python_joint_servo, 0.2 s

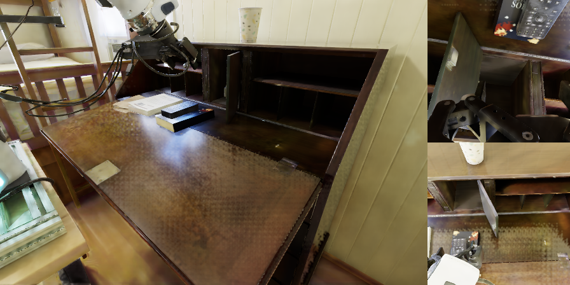R joints 6 -9 -14 -146 96 171 -115, 525 -121 183, 68 8 -73, -19 98 -7, 88. Camera 71 -670 285, 64 60 -47, 68 -73 -1
arm.servo_j([0.099, -0.158, -0.252, -2.550, 1.684, 2.992, -2.000])
arm.gripper.move(0.088)

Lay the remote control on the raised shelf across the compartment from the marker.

arm.servo_j([0.117, -0.169, -0.222, -2.599, 1.756, 3.070, -1.973])
